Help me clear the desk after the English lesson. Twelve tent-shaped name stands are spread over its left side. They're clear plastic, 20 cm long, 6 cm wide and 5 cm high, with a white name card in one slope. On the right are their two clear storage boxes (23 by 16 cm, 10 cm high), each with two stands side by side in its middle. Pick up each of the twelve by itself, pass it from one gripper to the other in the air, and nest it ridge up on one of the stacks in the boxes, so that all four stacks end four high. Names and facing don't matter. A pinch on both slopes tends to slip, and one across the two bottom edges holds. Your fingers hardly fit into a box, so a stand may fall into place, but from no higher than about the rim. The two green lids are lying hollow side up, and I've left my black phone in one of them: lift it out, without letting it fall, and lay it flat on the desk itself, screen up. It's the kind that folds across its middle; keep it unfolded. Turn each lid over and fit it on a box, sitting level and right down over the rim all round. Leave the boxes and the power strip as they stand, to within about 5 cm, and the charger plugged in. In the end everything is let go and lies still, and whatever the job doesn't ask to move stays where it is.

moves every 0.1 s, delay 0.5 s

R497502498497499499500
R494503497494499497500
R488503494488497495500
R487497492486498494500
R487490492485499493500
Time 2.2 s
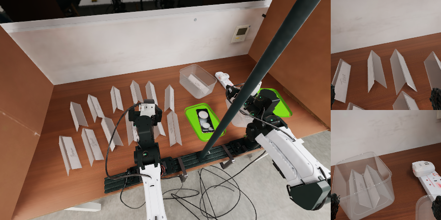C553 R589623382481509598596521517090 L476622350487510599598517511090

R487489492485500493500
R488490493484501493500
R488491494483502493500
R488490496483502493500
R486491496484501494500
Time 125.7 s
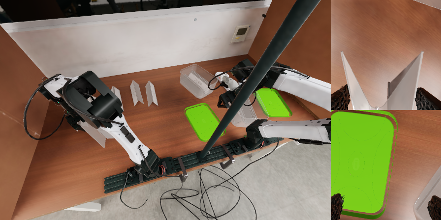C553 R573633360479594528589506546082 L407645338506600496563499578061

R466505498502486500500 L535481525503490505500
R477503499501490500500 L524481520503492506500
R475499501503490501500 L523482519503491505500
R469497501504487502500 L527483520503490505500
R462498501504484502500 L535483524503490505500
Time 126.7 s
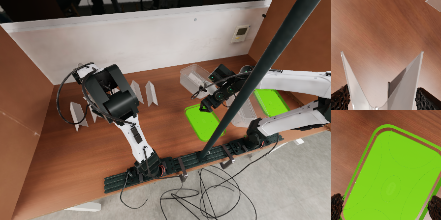C553 R549637359468592524571506571082 L432643352505600495551502586061

R471500497502486502500 L525482517504490504500
R465499497502484502500 L528481519504489504500
R460499497502483502500 L534481523504490503500
R470500496501486502500 L525480519504491503500
R474499496501487502500 L519480519505491503500
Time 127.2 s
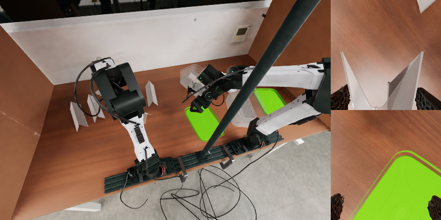C553 R536638359463590523558503581082 L444642360503600495544503590061

R476498496501488502500 L516481518505492503500
R475498497501488502500 L517483518505493503500
R479500497501490502500 L515484516504494503500
R482499497501491502500 L512486515503495502500
R485499496500492501500 L510487513503496502500
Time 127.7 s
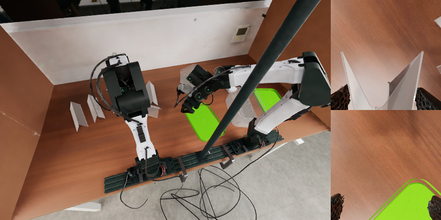C553 R524639360459589519544501590082 L456641365503600494536504593061

R487499497500493501500 L509488512503496502500
R487499497500493501500 L509488512503497502500
R488500497500493501500 L508488512503497502500
R487499497500493501500 L508488512503497502500
R490499497499494501500 L506488510503498502500
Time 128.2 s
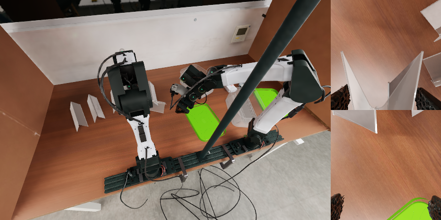C553 R517639360455588517535500594082 L462639369502600496530503595061

R493499497499495501500 L504488509503499502500
R495499496499496501500 L502489508503499502500
R496499497499497501500 L502489507503499502500
R496499497499497501500 L502489507503500501500
R496499497499497501500 L502489507503500501500
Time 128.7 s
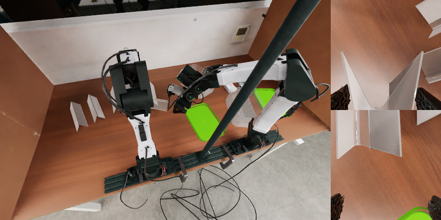C553 R513639360455588516531499595082 L465639371501600496527503596061

R497499498 L501491506
R498499498 L501494503
L500496501
L500497500
L500498501
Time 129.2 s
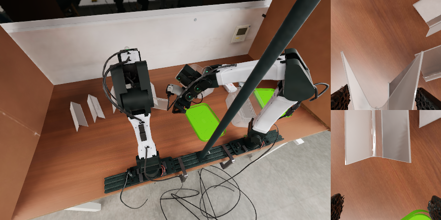C553 R512639360454588514529499596082 L466638372501600497527502596061

hold
hold
R494501503
R487501506500499500500
R477501509500498500495
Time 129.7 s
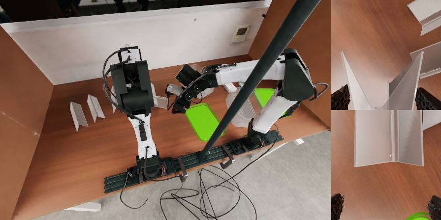C553 R512638359453587513527500596082 L466636373501600499526501596061

R470502510500497500495
R466501509
R467502507
R473502505
R479502504
R490502502499501498495
R498503501499501498495
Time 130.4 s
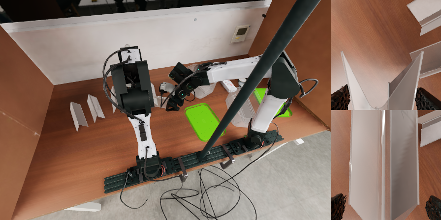C553 R502638363452587513525500597078 L466636373501600499526501596061

R502503500499502498494
R503503500499502498494
R503503500499502498494
R504504500499502498494
R503503501500502499494
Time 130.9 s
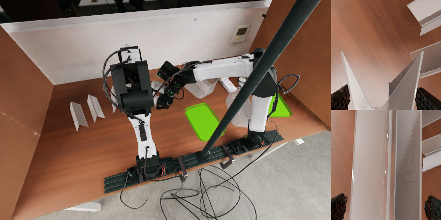C553 R491638365451586512523500597075 L466636373501600499526501596061

R502502501500501499494
R502502501500501499494
R502502501500501499494
R502502500500500499495
R502502500500500499495
